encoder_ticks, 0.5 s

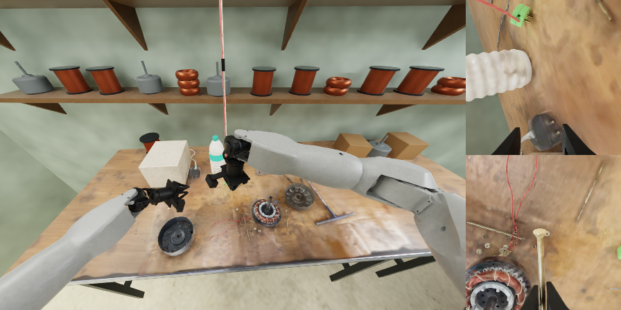R joints -75 -27 79 103 14 -45 95, 495 61 216, -3 7 -100, 87 49 1, 6. L joints -1 63 -16 -110 -31 -17 29, 558 284 119, 61 -57 -55, -43 35 -83, 29. Torso joints -67. Base. Camera 155 62 672, 77 0 -64, 0 -100 0
1196,1741,2952,3226,2203,1533,3123,6,2041,2763,1871,793,1699,1859,2381,29,-67,0,0,2048

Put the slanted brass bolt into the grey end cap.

1142,1631,3003,3299,2126,1621,3078,0,2206,2708,1747,782,1650,1797,2582,30,-67,0,0,2048
